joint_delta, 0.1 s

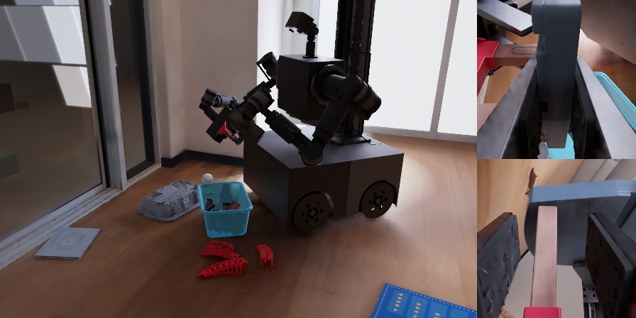R joints 141 -77 38 75 113 -64 -15, 346 -18 399, -21 94 -25, -62 7 78, 32. L joints -128 -78 129 -103 -82 84 85, 349 80 436, -22 -81 -55, -64 54 -54, 11. Camera 944 1683 950, -32 -88 -34, -94 34 0

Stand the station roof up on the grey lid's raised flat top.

R499498498501499504508498 L500500500500500500500489
